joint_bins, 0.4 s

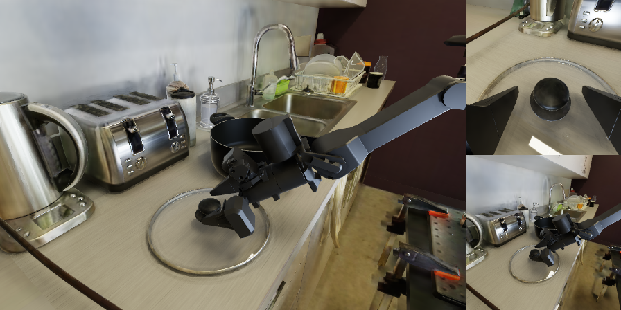R joints 28 128 89 8 0 0, 546 291 53, 76 41 -51, 47 -88 -1, 86. Camera 281 609 376, 50 -74 -45, -83 -56 1

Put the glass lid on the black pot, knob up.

128 129 129 128 128 128 28
